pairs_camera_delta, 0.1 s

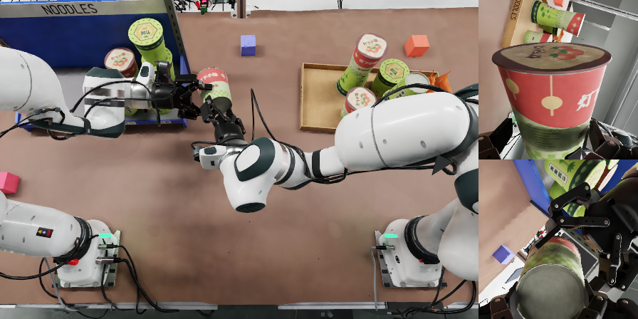R -62 -165 873, -26 -79 56, -69 -26 -68, 74. L -79 -176 882, 100 7 7, 9 -61 -79, 90. Camera 1034, -1 -35 -94

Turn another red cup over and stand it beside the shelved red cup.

R: position x=-1 y=+0 z=+1 rotation rx=-0.3 ry=-0.2 rz=+0.1 grip=-40 | L: position x=+15 y=-1 z=+3 rotation rx=-0.5 ry=+1.4 rz=+0.9 grip=+1
